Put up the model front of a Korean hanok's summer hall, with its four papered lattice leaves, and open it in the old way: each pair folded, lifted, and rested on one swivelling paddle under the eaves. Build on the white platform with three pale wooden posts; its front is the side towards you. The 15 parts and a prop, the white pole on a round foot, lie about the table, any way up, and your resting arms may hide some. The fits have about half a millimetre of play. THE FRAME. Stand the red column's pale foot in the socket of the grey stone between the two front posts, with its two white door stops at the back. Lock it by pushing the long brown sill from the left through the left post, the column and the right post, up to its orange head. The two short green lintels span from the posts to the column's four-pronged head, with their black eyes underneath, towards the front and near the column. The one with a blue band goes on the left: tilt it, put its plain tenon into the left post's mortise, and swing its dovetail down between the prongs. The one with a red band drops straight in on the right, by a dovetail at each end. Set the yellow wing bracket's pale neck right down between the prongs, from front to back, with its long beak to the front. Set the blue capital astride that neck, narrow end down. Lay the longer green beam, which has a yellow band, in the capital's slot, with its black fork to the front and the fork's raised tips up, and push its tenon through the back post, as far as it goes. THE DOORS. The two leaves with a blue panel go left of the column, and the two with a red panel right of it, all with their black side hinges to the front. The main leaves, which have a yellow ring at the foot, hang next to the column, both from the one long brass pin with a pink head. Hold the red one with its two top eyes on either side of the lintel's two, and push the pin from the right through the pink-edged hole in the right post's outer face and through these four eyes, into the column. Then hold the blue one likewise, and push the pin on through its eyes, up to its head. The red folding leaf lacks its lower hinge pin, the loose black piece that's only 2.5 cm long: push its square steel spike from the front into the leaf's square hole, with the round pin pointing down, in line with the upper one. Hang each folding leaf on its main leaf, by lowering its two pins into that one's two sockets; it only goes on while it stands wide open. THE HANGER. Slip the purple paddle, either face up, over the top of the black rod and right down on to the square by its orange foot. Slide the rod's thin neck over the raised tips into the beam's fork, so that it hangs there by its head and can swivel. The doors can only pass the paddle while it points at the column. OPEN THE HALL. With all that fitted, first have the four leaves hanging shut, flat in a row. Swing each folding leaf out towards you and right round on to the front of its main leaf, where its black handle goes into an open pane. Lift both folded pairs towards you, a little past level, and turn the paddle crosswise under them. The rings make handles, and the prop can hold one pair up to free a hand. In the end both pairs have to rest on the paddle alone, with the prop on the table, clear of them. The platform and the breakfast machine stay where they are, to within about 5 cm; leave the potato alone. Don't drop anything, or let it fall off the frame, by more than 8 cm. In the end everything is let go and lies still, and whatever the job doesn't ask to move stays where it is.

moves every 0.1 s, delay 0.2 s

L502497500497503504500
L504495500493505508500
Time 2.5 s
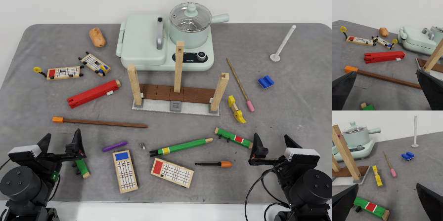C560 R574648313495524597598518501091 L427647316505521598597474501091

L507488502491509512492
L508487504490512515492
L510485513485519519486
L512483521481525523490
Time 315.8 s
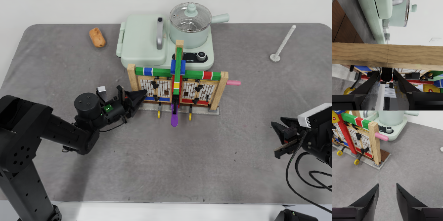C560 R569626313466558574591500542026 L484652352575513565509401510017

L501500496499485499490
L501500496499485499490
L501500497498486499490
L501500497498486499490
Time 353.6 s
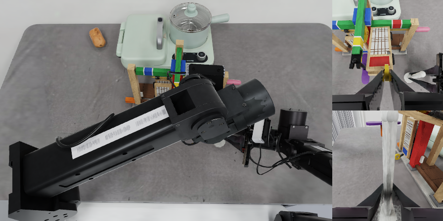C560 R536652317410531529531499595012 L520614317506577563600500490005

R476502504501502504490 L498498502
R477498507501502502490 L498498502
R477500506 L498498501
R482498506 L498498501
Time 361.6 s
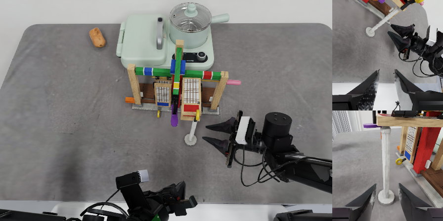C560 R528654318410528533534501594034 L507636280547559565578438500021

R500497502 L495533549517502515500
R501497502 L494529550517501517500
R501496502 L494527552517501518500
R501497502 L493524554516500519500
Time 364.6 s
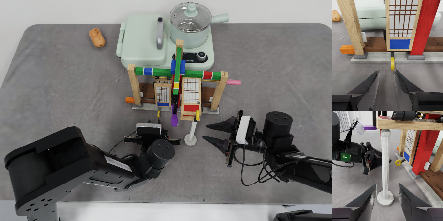C560 R528653318410527533534500594034 L490666334504534594600502495021

L511500498499505497500
L514503505499506497500
L517506512499507497500
L517506515499507497500
L516505514499507497500
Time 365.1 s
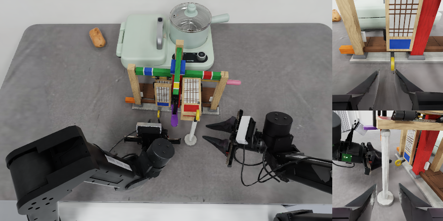C560 R528653318410527533534500594034 L491668336504534594600502495021

L515504513500506497500
L514505513500506497500
L513503507500506497478
L513500502500506498478
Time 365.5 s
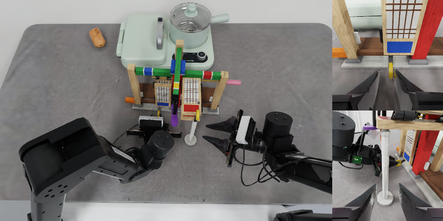C560 R528653318410527533535500594034 L492670341505534594600501494021

L512499499500505498491
L509499499500504498495
L509499499500504498495
L509499499500504498495
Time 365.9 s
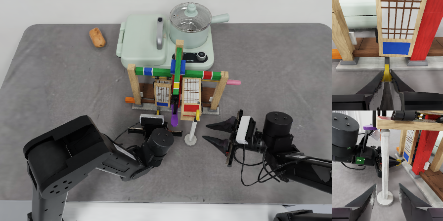C560 R528653318410527533535500594034 L493670343507534594600500492005

L508495487499504498495
L507490474499504498495
L506482464498503498495
L504478463496502498495
L503473464494502498495
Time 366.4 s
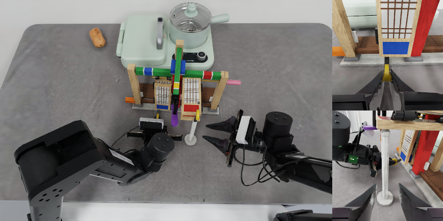C560 R528653318410527533535500594034 L493667335508536593600501491005

L502471467493502499495
L502467470491502499495
L502465473490501499495
L503462478488501499495
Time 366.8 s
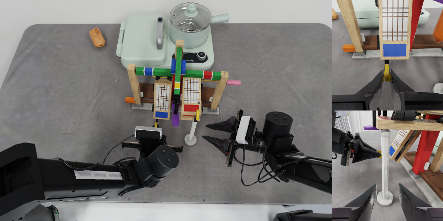C560 R528653318410527533535500594034 L492658324509542590600501490005

L503461481486501499495
L502459486485501499495
L503457489484501499495
L503457495482501499495
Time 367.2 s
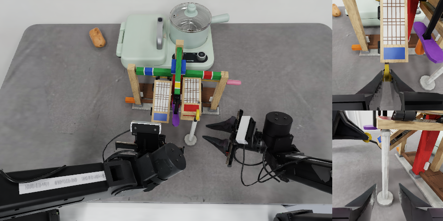C560 R528653318410527533535500594034 L492643316507555583600501490006

L503457499481502499495
L503459504479502499495
L504461507478502500495
L505469508480502500495
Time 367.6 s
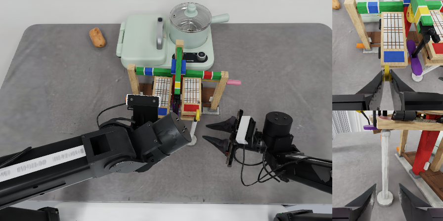C560 R528653318410527533535500594034 L492624316507574567600499491006

L504476508482502501495
L504488503488502500495
L503498499494502500495
L504501497498502499495
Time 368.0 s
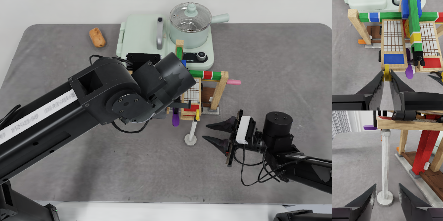C560 R528653318410527533535500594034 L492613320505586551600499491006

L505500498
L505500499
L505500499
L505499499
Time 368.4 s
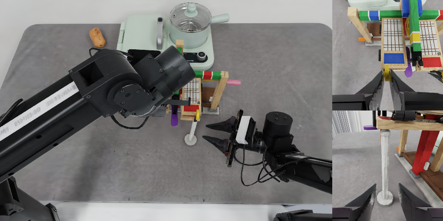C560 R528653318410527533535499594034 L492614320505587550600500491006

L505499499
L505500499
L505500499
L505499499
L505500499
L505500499
R507494498506505494496 L505499499
R513488495512509488500 L505499499
R504491489516516479488 L505499499
R492498485517522472490 L505499499
R485487484518530479486 L505500499
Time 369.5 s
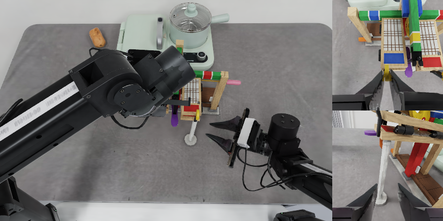C560 R530648317416531544541484590029 L492614320505587550600500491006

R485474484520535489490 L504500499
R489464482516536507490 L504500499
R494458481513534520495 L504499499
R495462479506533532491 L504499499
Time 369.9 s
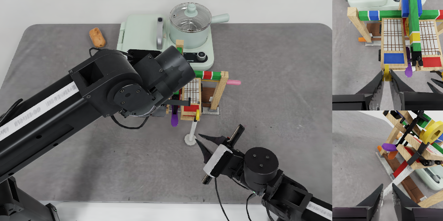C560 R520639307444529578561452562010 L492614320505587550600500491006

R494469477502531540493 L504500499
R491490497500527540500 L504500499
R488509517499523537500 L504499499
R491514526500515526500 L504500499
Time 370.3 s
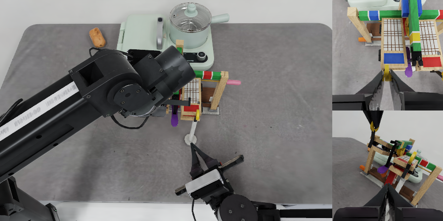C560 R515630300466509594589473535000 L492614320505587550600500491006

R497511525501508517500 L504500499
R501505515501503508500 L504499499
R499502505501500503500 L504500499
L504500499
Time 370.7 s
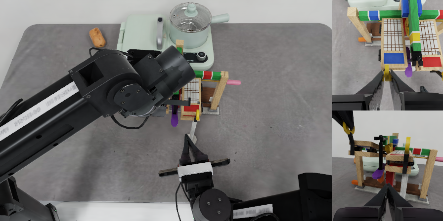C560 R513635309483500599599499517000 L492614320505587550600500491006

L504500499
L504500499
L504499499
L504500499
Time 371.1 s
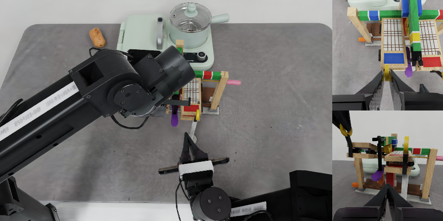C560 R512635309483500599599501517000 L492614320505587550600500491006

L504500499
L504500499
L504499499
L504499499
L504500499
L504500499
R499500506 L504500499
R498500511 L504500499
R496500513 L504500499
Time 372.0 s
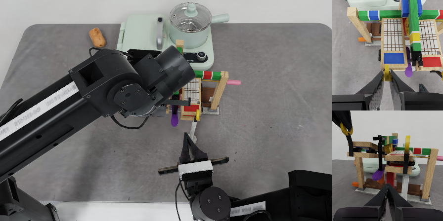C560 R512635310483500598598500517000 L492614320505587549600500491006

R495500513 L504499499
R494500512 L504499499
R493499510 L503499499
R489499505 L503499499
